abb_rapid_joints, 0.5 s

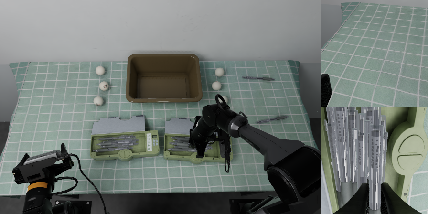R joints 28 97 -55 17 52 113, 229 -117 76, -10 20 -97, -99 6 12, 10. L joints 19 17 -7 -3 22 4, 178 348 182, 86 29 -43, 30 -95 -5, 99. Camera 4 12 871, 42 -2 -91, -2 -100 1
T_ROB_R: MoveAbsJ [28.1,97.4,-54.9,17.4,52.1,113.2], vmax, fine, tool0;
T_ROB_R: g_MoveTo 10.0;
T_ROB_L: MoveAbsJ [19.5,16.9,-7.2,-3.4,22.4,4.1], vmax, fine, tool0;
T_ROB_L: g_MoveTo 99.4;

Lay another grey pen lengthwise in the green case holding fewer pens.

T_ROB_R: MoveAbsJ [27.2,94.3,-57.9,15.2,58.0,114.9], vmax, fine, tool0;
T_ROB_R: g_MoveTo 25.0;
T_ROB_L: g_MoveTo 99.8;
